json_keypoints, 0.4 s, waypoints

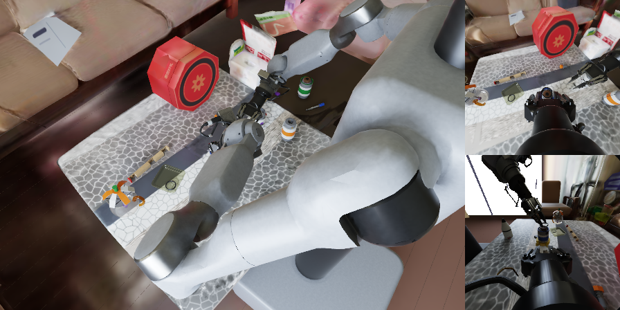R 457 -128 117, 0 89 -46, 100 0 0, 27. L 460 -17 155, 55 -24 -80, -40 -92 1, 39. Camera 28 449 992, 36 -46 -82, -79 -62 0
{"right": {"points": [457.4, -234.5, 172.5, 433.8, -128.3, 116.7, 480.9, -128.2, 116.9]}, "left": {"points": [394.4, 11.6, 250.9, 448.2, -44.3, 154.8, 471.6, 9.8, 154.4]}}

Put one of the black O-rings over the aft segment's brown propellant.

{"right": {"points": [457.5, -234.6, 172.7, 434.1, -128.3, 116.9, 481.0, -128.3, 117.1]}, "left": {"points": [392.8, 12.9, 245.0, 453.5, -25.3, 148.2, 461.5, -7.0, 148.1]}}
